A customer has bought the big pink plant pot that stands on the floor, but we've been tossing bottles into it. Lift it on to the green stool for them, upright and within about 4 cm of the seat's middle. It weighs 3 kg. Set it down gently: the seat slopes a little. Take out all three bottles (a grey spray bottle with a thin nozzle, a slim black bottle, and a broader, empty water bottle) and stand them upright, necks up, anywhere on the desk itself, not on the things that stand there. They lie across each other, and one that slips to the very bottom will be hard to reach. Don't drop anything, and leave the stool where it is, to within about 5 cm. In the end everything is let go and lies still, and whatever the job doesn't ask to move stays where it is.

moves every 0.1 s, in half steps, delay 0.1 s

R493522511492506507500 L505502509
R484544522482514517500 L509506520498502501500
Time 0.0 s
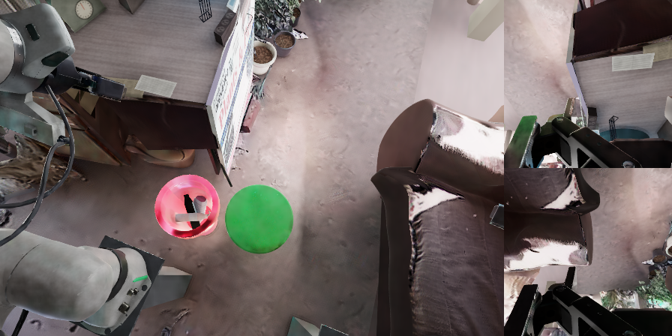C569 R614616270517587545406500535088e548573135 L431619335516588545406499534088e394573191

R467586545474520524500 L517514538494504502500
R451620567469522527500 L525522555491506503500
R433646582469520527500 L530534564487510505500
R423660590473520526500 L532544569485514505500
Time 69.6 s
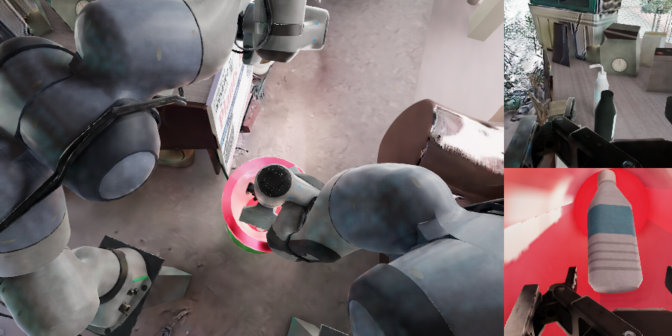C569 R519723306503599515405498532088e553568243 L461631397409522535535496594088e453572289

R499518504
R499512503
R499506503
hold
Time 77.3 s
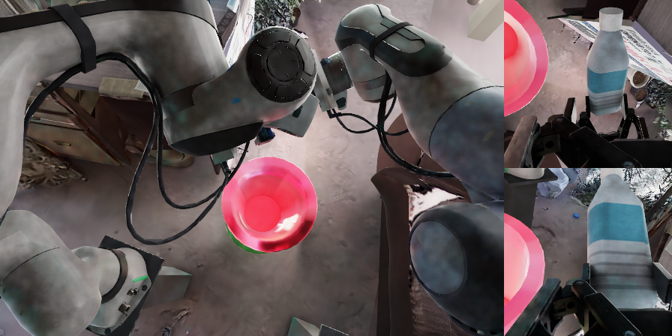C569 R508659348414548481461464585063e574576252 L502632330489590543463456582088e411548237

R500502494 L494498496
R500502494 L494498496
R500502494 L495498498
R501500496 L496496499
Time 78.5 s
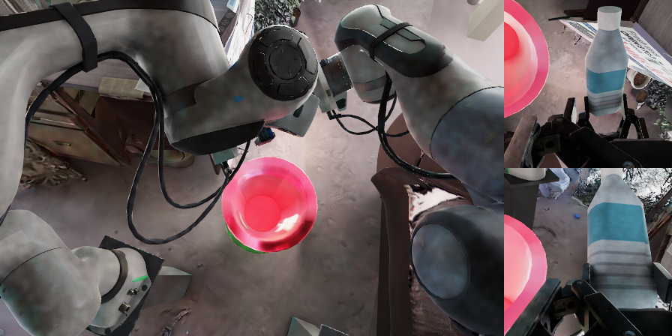C569 R508659346414548481461464585063e574575251 L502632330488590543463456582088e411548237

R501504504
R501502502
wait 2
L492526509498498501500
L488550521494498500500
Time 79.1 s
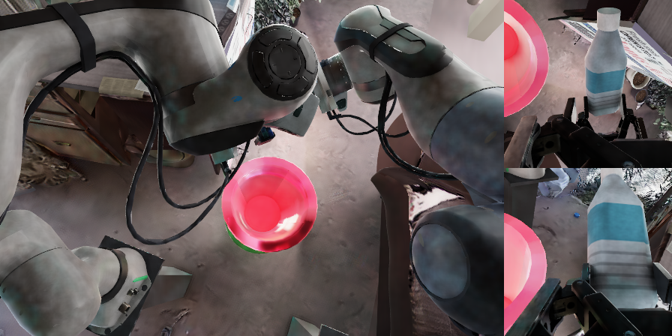C569 R508659347414548481461464585063e574575251 L502632330488590543463456582088e411548238

L484578535491496499500
L485598549490494497500
L489606554490494497500
L494606555491496499500
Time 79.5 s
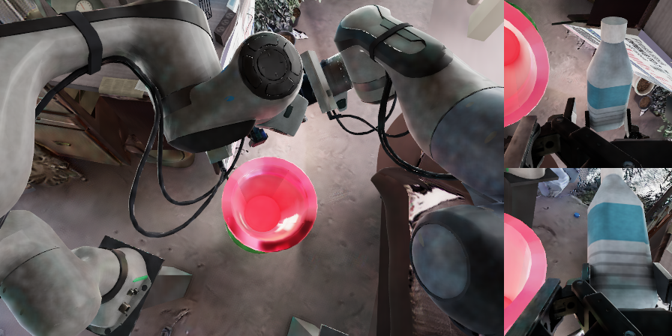C569 R508659347414548481461464585063e574575251 L497642333487591538461460583088e413548240

L500592549
L501580546
L502570544
L500564542
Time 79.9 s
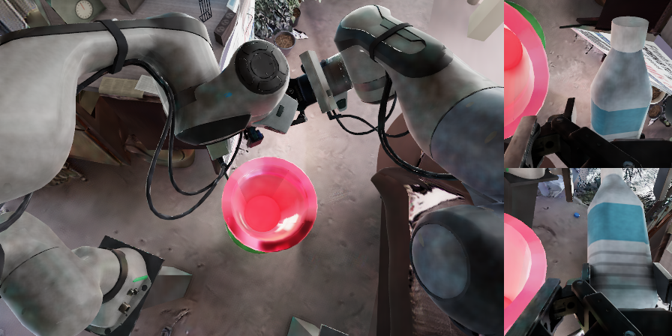C569 R508659347414548481461464585063e574575251 L496654338487593534460464584088e418548247

L500546536
L502530529
L504516524504502501460
L503508522506502500460
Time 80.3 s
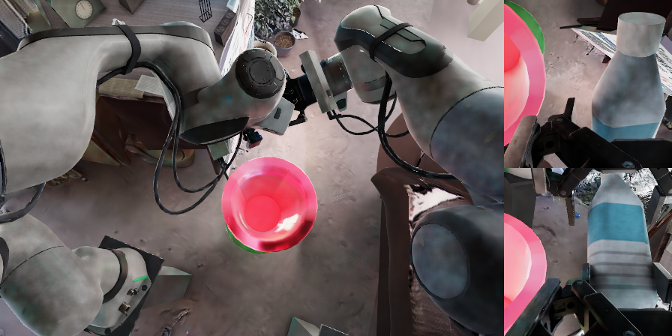C569 R508659347414548481461464585063e574575252 L496659340487593534460464584088e420548250

L504506518504500501460
L503506514503500501460
L503506508501500502460
L501504508500500500460
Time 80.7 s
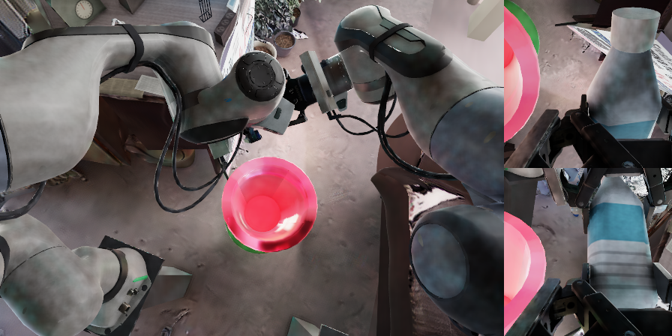C569 R509660347415549482461463585063e574575252 L496659341487592536460462583064e421548250

R497498497 L500504506500500500460
R497498497 L500502506
R497496497 L499502504
R496496495 L499502504
R497496497 L499500504
R497494497 L499500504
R497494497 L499500504
R497494497 L499500504
R497494497 L501500504
R497494497 L501500504
R497496497 L501500504
R496496495 L501500504
R496496495
R496496495
R496496495
R496496495
R496496495
R496498495
R496498495
R496498495
R496498495
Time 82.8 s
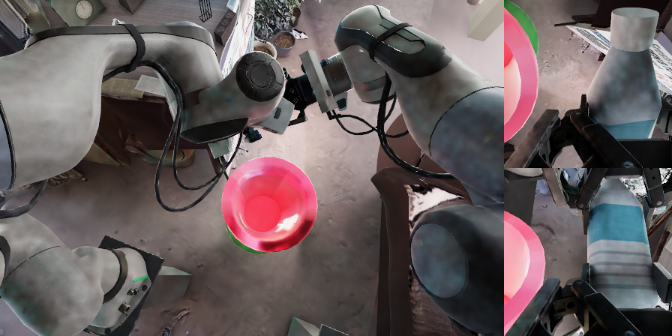C569 R509659347415549482461463585063e574575252 L496660342487592536460462583064e421548251

R496498495
R496498495498498501526
R496498495498498501526
R496498495498498501526
R499500498498500501520
